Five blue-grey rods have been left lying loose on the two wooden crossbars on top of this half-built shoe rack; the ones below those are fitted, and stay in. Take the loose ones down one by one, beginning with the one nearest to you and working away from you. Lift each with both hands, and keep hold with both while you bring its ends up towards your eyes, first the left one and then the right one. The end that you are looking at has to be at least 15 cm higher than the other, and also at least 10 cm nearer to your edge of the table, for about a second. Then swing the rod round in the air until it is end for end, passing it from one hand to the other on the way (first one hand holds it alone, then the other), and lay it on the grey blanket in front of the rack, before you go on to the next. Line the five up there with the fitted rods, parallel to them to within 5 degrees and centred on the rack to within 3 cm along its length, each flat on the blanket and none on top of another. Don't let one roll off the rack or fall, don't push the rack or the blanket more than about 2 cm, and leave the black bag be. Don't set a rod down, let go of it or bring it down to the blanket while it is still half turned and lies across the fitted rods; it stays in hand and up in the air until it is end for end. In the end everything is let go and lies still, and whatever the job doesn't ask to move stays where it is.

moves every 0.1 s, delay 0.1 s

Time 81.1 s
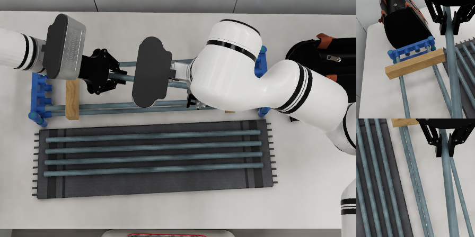C576 R510678309494597523517478596012e561615275 L475688318566575508484524404012e410639261

R499498497499501497490 L501504500
R499500498 L500502499
hold
L499502499
L499502499
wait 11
L500500500500500500514
L500500500500500500511
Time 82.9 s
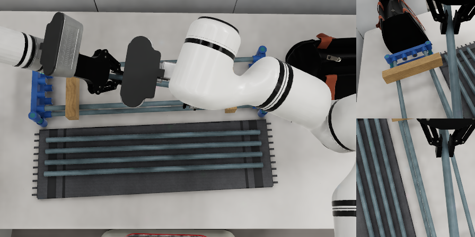C576 R510677309501597522518478596012e556613275 L476689318569572504482522404012e411639263

L501500500500500500509
R501499502 L502498499
R501499502 L502498499
L501498499
L497491498500500500506
L494483497500500500506
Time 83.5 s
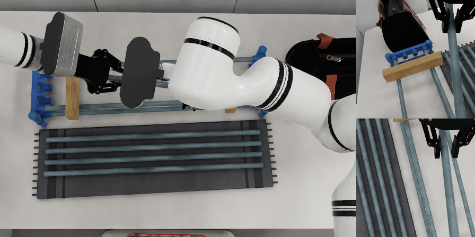C576 R509677308501598522517478596012e556613275 L475689318569572504483522404023e411639263

R500502499499505502490 L487474496496493500500
R499503496497510503490 L483469495492487500500
R498506493495516505490 L486476496491484501500
R497509491494519506490 L491485498490483501500
R496510490494520507490 L495492499490483501500
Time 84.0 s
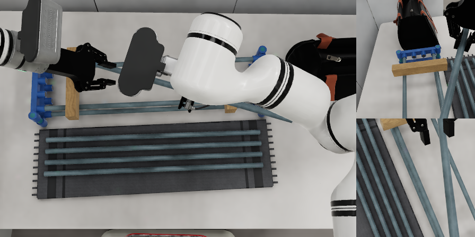C576 R509678307499598518536483592012e556614275 L470677316567573508502509400027e406635261

R495510490494521508490 L497495500489483501500
R494509491495520508490 L501498501490483501500
R493509491495520509490 L503499502490483501500
R491509492496520510490 L506501503490483501500
R491510493497521509490 L508503504489483501500
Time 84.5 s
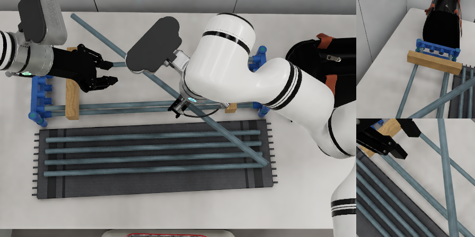C576 R506682303489599512570499571012e559621275 L471675316563577514534489407027e404635260

R490510494497520509490 L512503503490484501500
R489510494498520510490 L512503504490483501500
R489510496499520511490 L514504504490483500500
R489510496499519510490 L515505504490483501500
R488510497500520510490 L516506503489483501500
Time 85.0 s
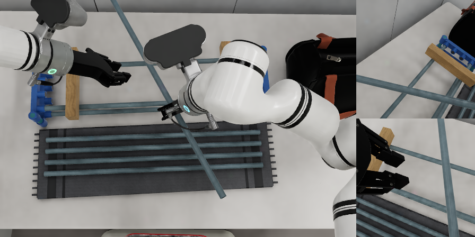C576 R501687300478596515589514543012e563629273 L476677317557580517560473425027e407635262

R486509498501520511490 L516505503489483500500
R486510499502520510490 L515507503489483500500
R487511500503520510490 L515508503489483501500e521503510
R485510500504519510490 L515510502489483501500e522504509
R486510502504520510490 L516511500488483501500
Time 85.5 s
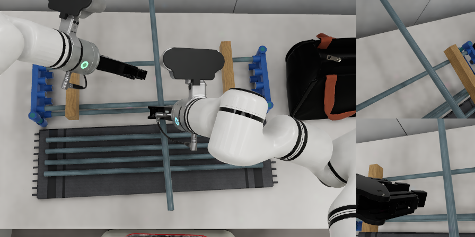C576 R494691301468590531595532504012e564642267 L483682318549585517583460460027e416635267

R486508502504517508490 L517517499490485501500
R488508502504514506490 L519521499492487501500
R493504500502507504490 L516522498496494500500
R497502498 L513520499
L508515499
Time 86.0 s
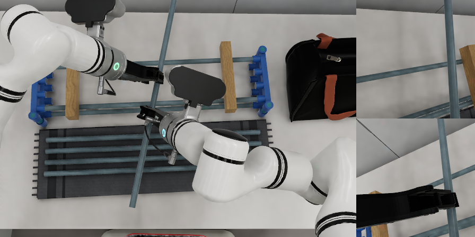C576 R489695302468584544589543484012e561650263 L491691318545588515589458484027e424638269

L505510499
Re503494504 L502504500500499500473
Re503494504 L500502500500499500473
L500501500500500500485
L500500500500500500489
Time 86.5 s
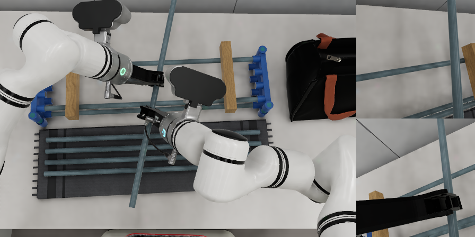C576 R489695302467584544589543483012e561649263 L493694318545588515589458484012e425640268

L500500500500500500489
L500500500500500500489
hold
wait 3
R500500500500500500514
R500500500500500500508
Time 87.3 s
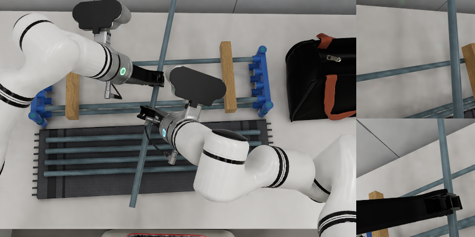C576 R489695302467584544589543484012e562649263 L493694318545588515589458484012e425641268

R500500500500500500506
hold
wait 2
R507494499
R514487499
R528478502501497499500 L499500494500507500490
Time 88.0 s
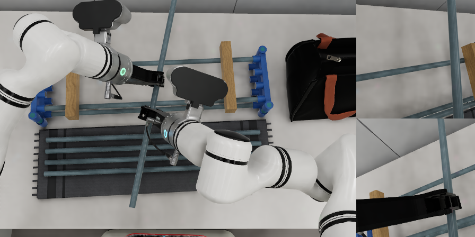C576 R490693301467584543589543484020e564648264 L493694317545588515589458484012e425640268

R540473502502494497500 L498500487500513500490
R542478505504490495500 L496499481499517500490
R536484505505485494500 L495500478499521500490
R532488507506482494500e534493490 L494500476500522500490
R529490508506481494500e531494488 L495500476500523500490
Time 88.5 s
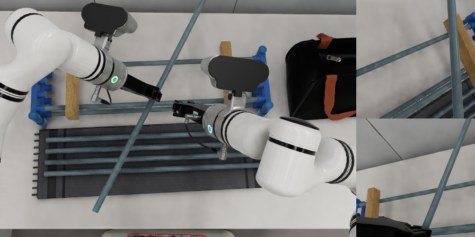C576 R507682302464584542593536507020e578642263 L491695309547588501580458458012e424639268

R524494508505482494500 L495503477500523501490
R522495510506482494500 L495504479501522502490
R518497510506482494500 L496505480503522503490
R516498510505482494500 L496507482505522504490
R511500510505482495500 L498509484506522504490
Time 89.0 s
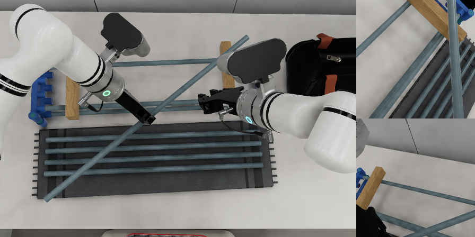C576 R518680306460584537587521544020e590638258 L488697298541590486557462427012e425637269

R509501510506483495500 L498512485507522504490
R507503509506483494500 L498515487508522504490
R506505508505482494500 L498517487507522504490
R504507507505482494500e497502501 L498520488507521503490
R502507507505482494500e496503502 L500522488508521501490
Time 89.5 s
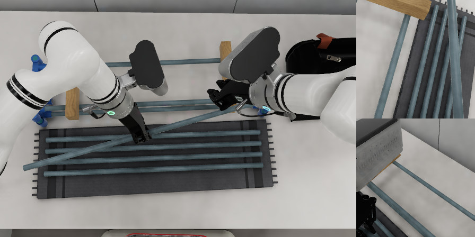C576 R522681310458585532570507571020e594635256 L487703291529594483528475407012e427639269

R500509506505481494500 L500525485508515501490e497523487
R500511505506480494500 L501527483509509501490e494527483
R499512503506480494500 L501530479508505501490
R499513502506479494500 L502531479508501500490
R498513502506479494500 L502532479508500500490
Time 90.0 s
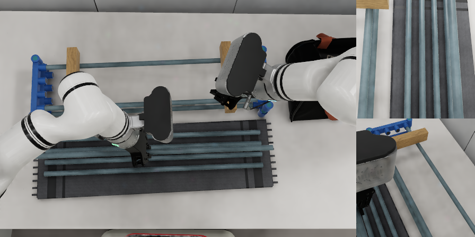C576 R523687313459588525535489593020e592635258 L486718282523597494504492400012e424650261

R499514502506480493500 L502533477508500500490
R498513501506482494500 L503532479506500500490
R498513501505483495500 L503531481504499499490
R499511501503489497500 L503530486
R499509500501494498500 L502529488
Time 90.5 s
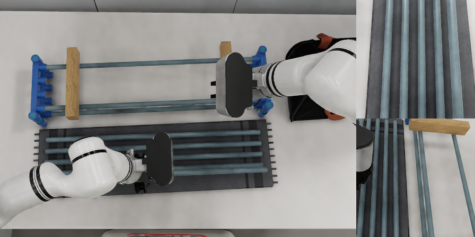C576 R523694313461590521499477597020e590635259 L486734272523597504504503400012e420661249

R499508500 L502522494
R499506501 L502516497
R499503501 L501507500
R500502501e499506498 L500502500
Re499506498
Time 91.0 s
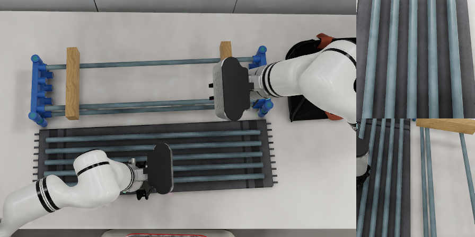C576 R522696313462590520495477597020e589636259 L487743269523597504505503400012e420664244

hold
hold
hold
L500500500500500500514
L500500500500500500509
L500500500500500500507
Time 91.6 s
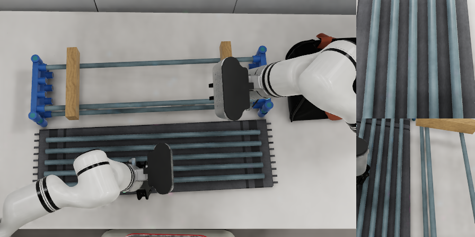C576 R522696313462590520495477597020e589637259 L487743269524597504505503400017e420664244

hold
hold
hold
L499491500
L498481501
L486465506
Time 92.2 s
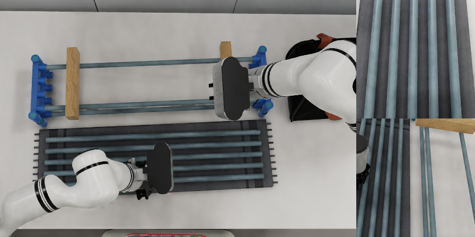C576 R522696313462590520495477597020e589637259 L487742269524597504505503400021e419664244

L474453510
L462460515
L458471515
L466483511
L478491506e490494497
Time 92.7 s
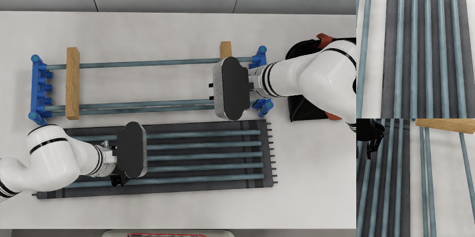C576 R522696313462590520495477597020e589637259 L474722276524597505505504400021e409655249

L490496502e498500498
L496500499
L499501498
hold
hold
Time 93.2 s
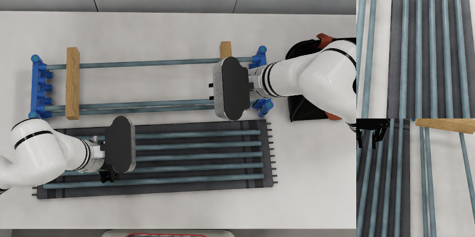C576 R522696313462590520495477597020e589637259 L470720277524597505505504400021e407654248

hold
hold
hold
hold
hold
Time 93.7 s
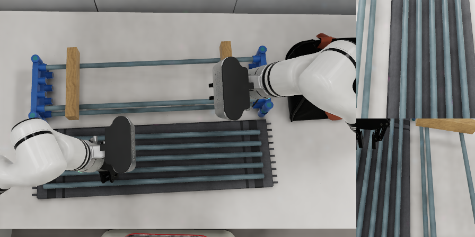C576 R522696313462590520495477597020e589637259 L470720277524597505505504400021e407654248

hold
hold
hold
hold
hold
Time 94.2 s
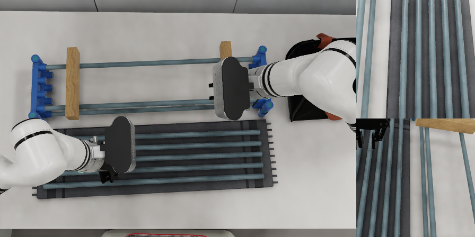C576 R522696313462590520495477597020e589637259 L469720277524597505505503400021e407654248

done
